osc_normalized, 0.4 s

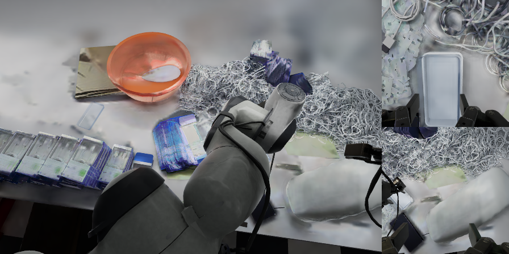R 399 -360 345, 33 -6 -94, -17 -98 0, 88. L 519 -166 55, -2 0 -100, 57 -82 -2, 63. Camera 152 30 898, 46 6 -89, 12 -99 0

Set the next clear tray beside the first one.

[0.000, 0.000, 0.000, 0.000, 0.000, 0.000, -0.99, -0.002, 0.004, 0.183, 0.000, 0.000, 0.000, -0.42]
